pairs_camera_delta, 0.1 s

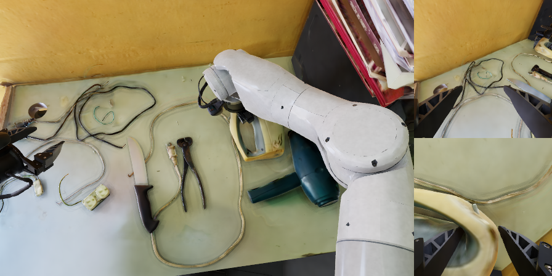R 103 -87 855, 19 23 96, -51 -81 29, 65. L -405 1 709, 36 -46 81, 89 43 -16, 82. Camera 799, 0 -40 -91

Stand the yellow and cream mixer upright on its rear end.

R: position x=+3 y=+3 z=+9 grip=-40
